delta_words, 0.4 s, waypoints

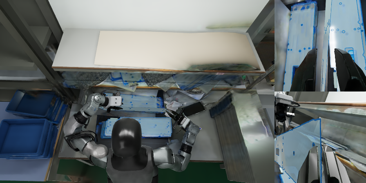R 175 805 336, -81 -37 45, 57 -36 74, 4. L -75 840 376, 69 72 10, -8 21 -97, 21. Camera 1084, 1 87 49, 100 -2 0

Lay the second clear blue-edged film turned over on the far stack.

R right 0 close 4 L right 7 down 9 away 1 tipaway 0 close 9
